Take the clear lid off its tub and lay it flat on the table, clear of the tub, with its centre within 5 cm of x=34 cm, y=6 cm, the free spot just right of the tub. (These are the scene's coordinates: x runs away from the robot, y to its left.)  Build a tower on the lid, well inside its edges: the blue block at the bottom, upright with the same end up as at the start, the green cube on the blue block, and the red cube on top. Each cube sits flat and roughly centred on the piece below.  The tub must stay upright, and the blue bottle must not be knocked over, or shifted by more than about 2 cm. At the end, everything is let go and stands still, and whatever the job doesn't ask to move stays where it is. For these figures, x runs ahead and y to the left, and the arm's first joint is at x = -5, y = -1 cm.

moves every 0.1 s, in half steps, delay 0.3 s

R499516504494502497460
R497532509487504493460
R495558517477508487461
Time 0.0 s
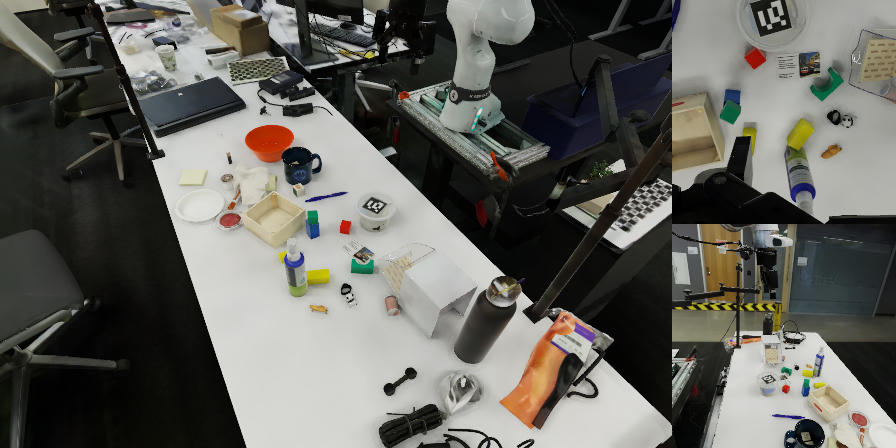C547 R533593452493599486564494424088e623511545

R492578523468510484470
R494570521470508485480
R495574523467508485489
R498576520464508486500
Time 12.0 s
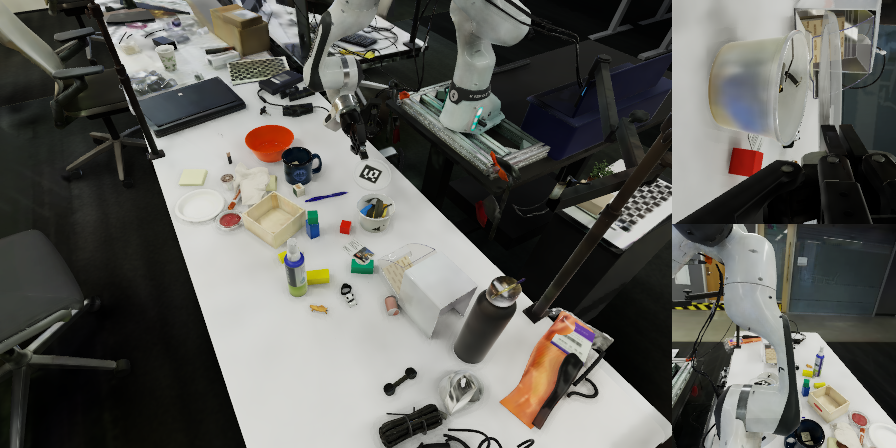C547 R522676490530533411512406469005e539548515

R494562527530478509496
R497578509536478512496
R503580497531482510496
R507576490527484509496
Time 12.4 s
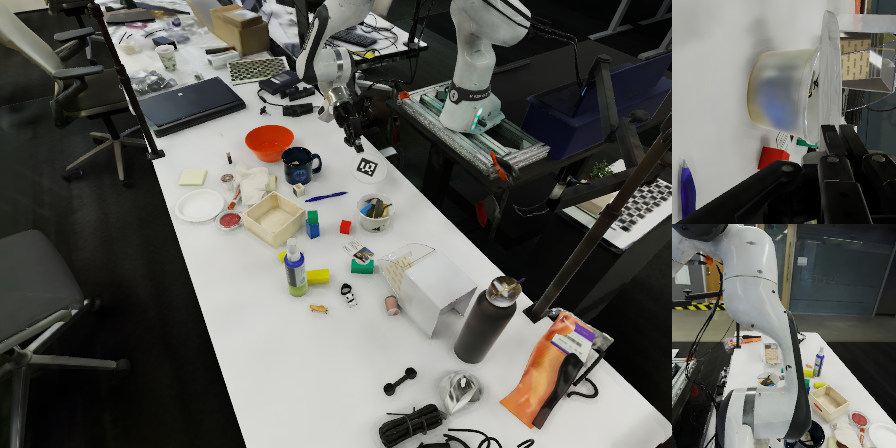C547 R519680499534543417518410461005e539547515

R508566491517490505496
R507562496510494501496
R504548501
R500536503
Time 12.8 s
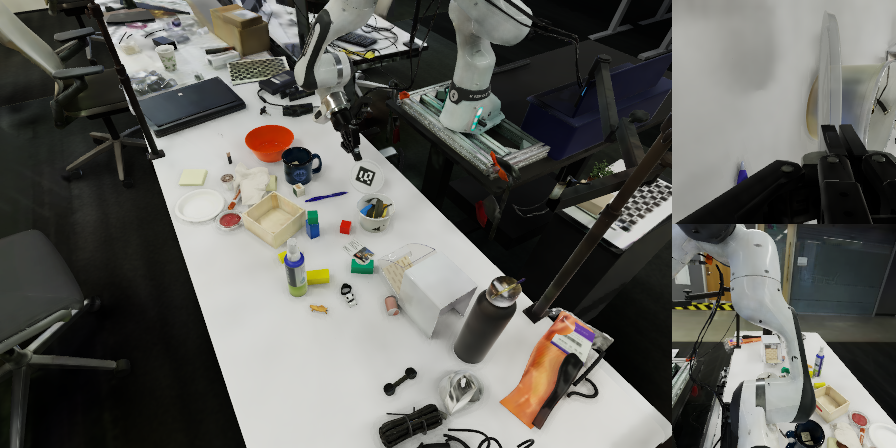C547 R519688498537557426527418450005e540548511

R496528502
R493522499
R491522497
R491522497
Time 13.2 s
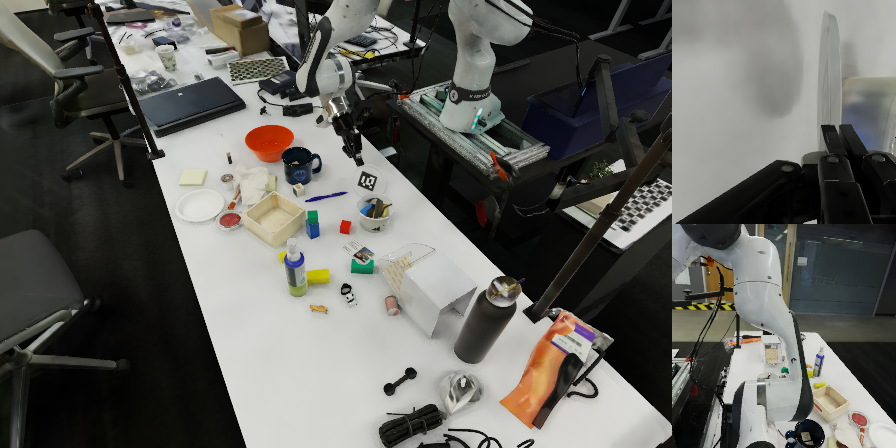C547 R520692498538558428526418448005e540550509

R494528495504496504514
R500534494510496507508
R504538493516498509507
R507538493520498514500
R511536491523498513500
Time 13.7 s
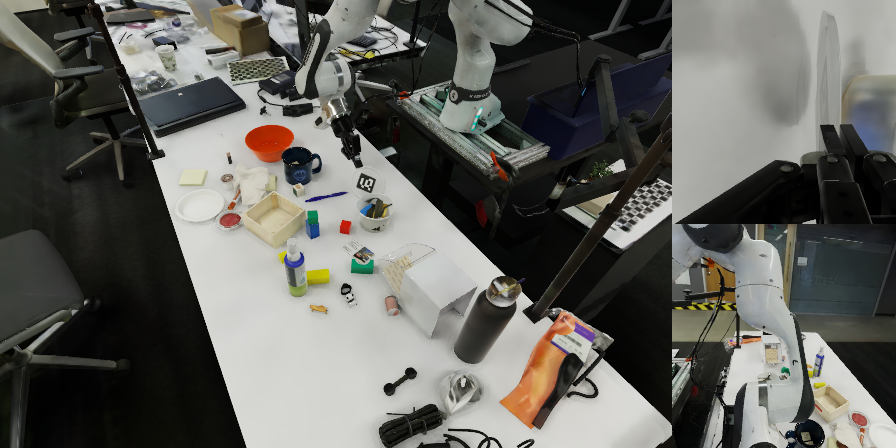C547 R519695498537560429527420447015e540551508

R517530491523496513500
R520520494520496511500
R518512495517498511500
R515508495516500509500
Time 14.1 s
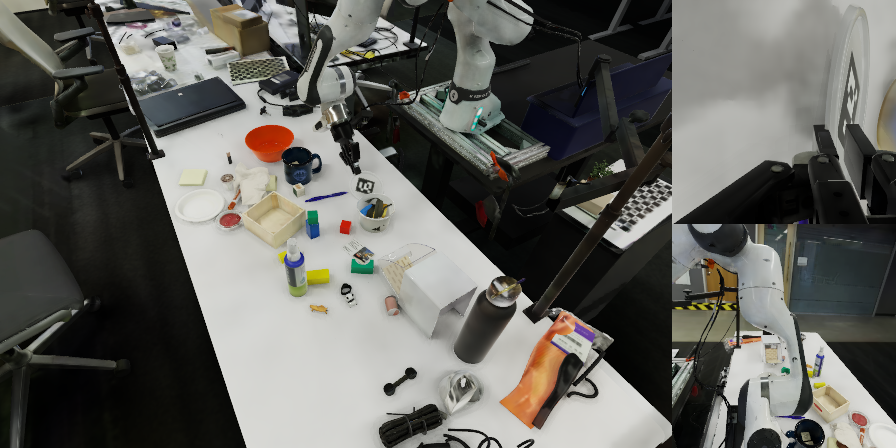C547 R518701497534569436532428438012e541552504

R515504495516500509500
R515500495514500508500
R515498492513500510500
R517496491513502510500
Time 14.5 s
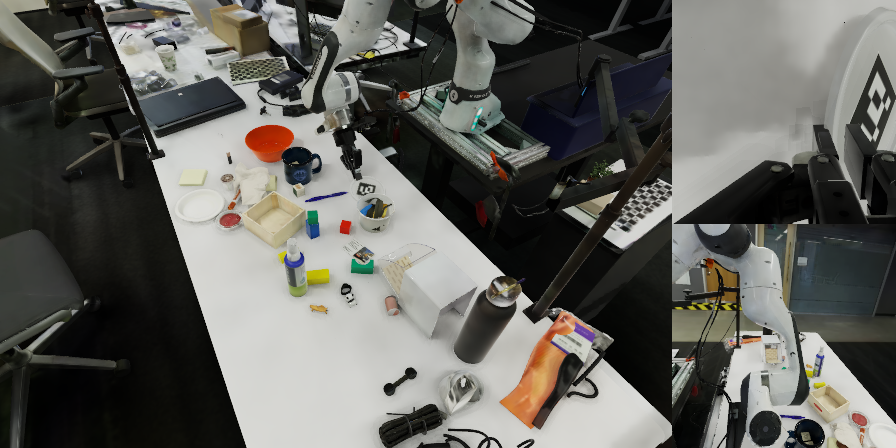C547 R519706497531576443536435433012e544552499

R515492492510502507507
R515488492506500503507
R515490495504500501505
R513492498
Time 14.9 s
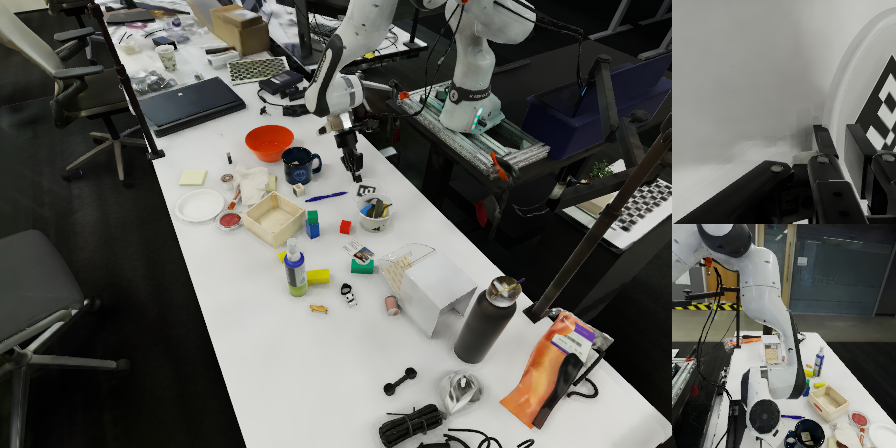C547 R519707496528581448538441428014e546551497

R513492498
R513492498
R513492498
R513492498
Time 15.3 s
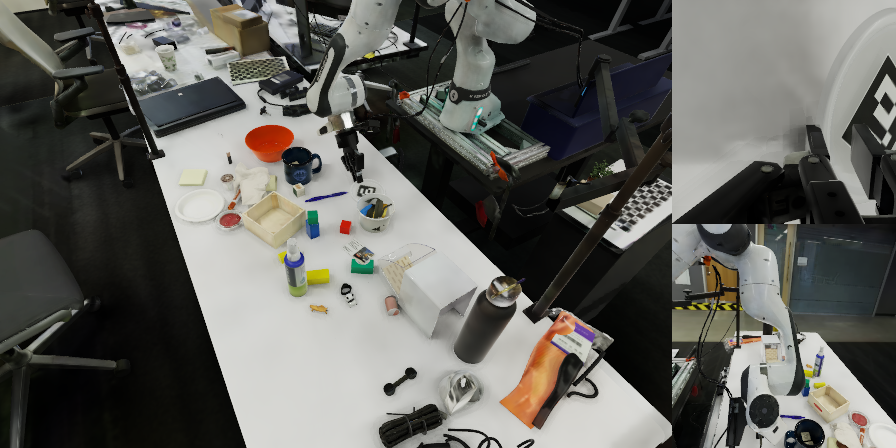C547 R519707496527582449539442428020e547550496

R506492497
R500492497
R496494499
R494496500
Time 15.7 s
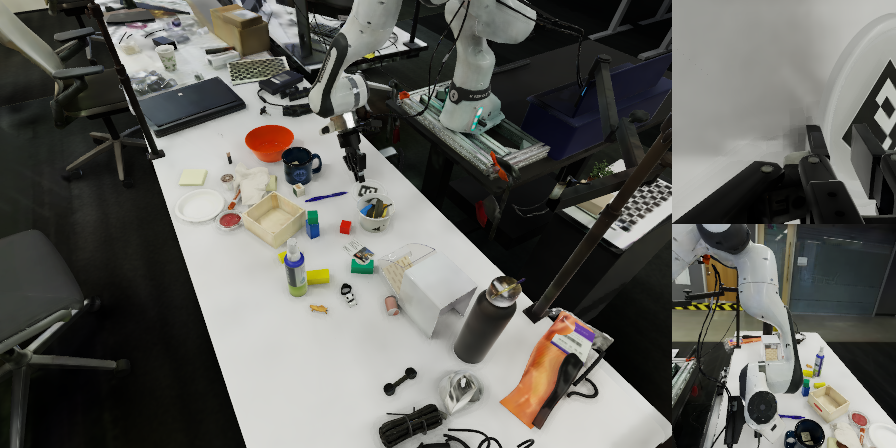C547 R521707496528582451539443427020e548549496

R496498502
hold
hold
hold
